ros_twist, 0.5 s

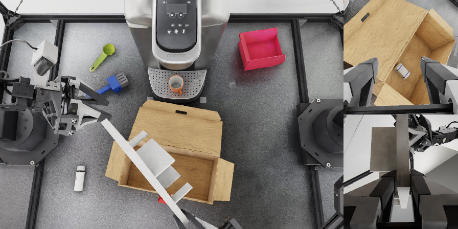R -218 -6 243, 76 65 1, -65 75 7, 13. L 7 163 253, 1 -86 -51, -79 -33 52, 46. Camera -165 1 815, 27 2 -96, 1 -100 -2

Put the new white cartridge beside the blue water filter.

right_twist: {linear: {x: 0.000, y: 0.000, z: -0.001}, angular: {x: -1.47, y: -1.30, z: -0.04}}
right_gripper: {position: 0.000}
left_twist: {linear: {x: 0.010, y: -0.010, z: -0.039}, angular: {x: 0.50, y: 0.38, z: 0.30}}
left_gripper: {position: 0.046}
